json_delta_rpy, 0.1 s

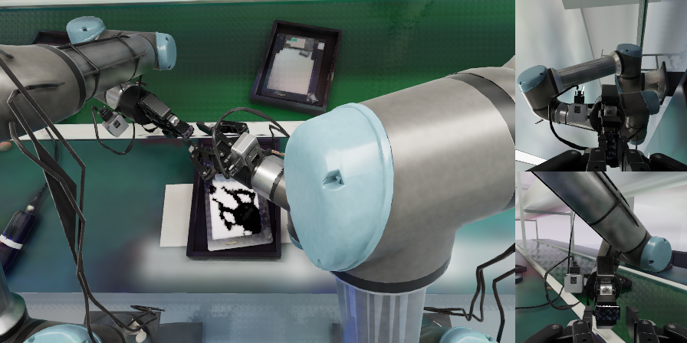R 410 135 201, 57 80 -17, 82 -58 1, 40. L 426 161 195, -57 -80 17, -9 -14 -98, 15. Camera 74 -14 779, 40 3 -91, 0 -100 -4

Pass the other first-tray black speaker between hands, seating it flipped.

{"right": {"position": {"x": 0.1, "y": 0.3, "z": 0.1}}, "left": {"grip": 0.00}}
